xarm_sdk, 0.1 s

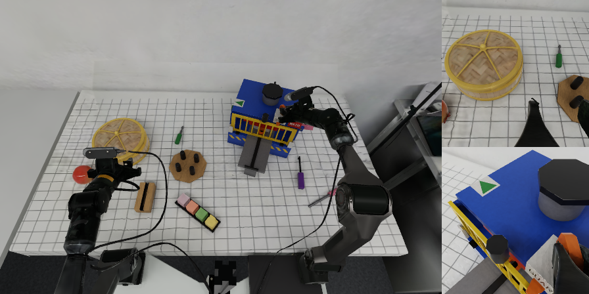R 496 -231 251, 72 38 -58, 47 -88 0, 9. L 264 311 259, 81 4 -58, 4 -100 -1, 40. Camera -104 22 910, 55 -2 -84, 0 -100 2
right.set_servo_cartesian([496.1, -231.0, 251.3, 179.8, -54.6, 28.1])
right.set_gripper_position(73)
left.set_servo_cartesian([263.9, 311.0, 258.7, -179.5, -54.4, 2.0])
left.set_gripper_position(339)

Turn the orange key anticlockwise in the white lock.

right.set_servo_cartesian([496.6, -229.6, 251.0, 180.0, -54.7, 38.4])
right.set_gripper_position(0)
left.set_servo_cartesian([263.9, 311.0, 258.6, -179.4, -54.4, 1.9])
left.set_gripper_position(343)
